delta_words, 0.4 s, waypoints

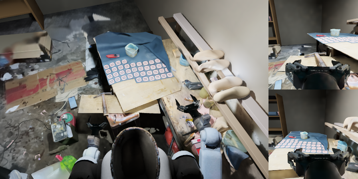R 310 935 462, -30 25 92, 95 -1 31, 103. L -270 1144 409, -2 26 97, 100 2 2, 103. Camera 1171, 0 88 48, 100 0 0

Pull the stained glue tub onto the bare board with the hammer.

L right 39 down 43 away 19 tipaway 3 ccw 3 tipright 1
